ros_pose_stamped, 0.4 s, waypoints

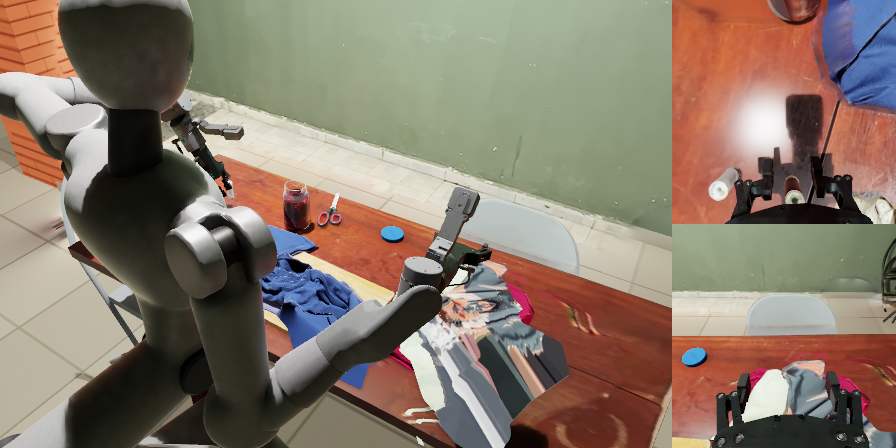R 461 -325 239, 92 26 -30, 27 -96 -1, 70. L 379 385 82, 22 -39 -89, -84 -55 3, 35. Camera -295 -740 891, 57 57 -59, 71 -70 0
right_pose: {position: {x: 0.4607, y: -0.3254, z: 0.2389}, orientation: {x: -0.799, y: -0.107, z: -0.586, w: 0.084}}
right_gripper: {position: 0.0704}
left_pose: {position: {x: 0.3790, y: 0.3852, z: 0.0816}, orientation: {x: 0.858, y: -0.458, z: 0.196, w: 0.124}}
left_gripper: {position: 0.0353}

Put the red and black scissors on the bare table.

left_pose: {position: {x: 0.4827, y: 0.3068, z: 0.1247}, orientation: {x: 0.948, y: -0.258, z: 0.173, w: 0.069}}
left_gripper: {position: 0.0288}
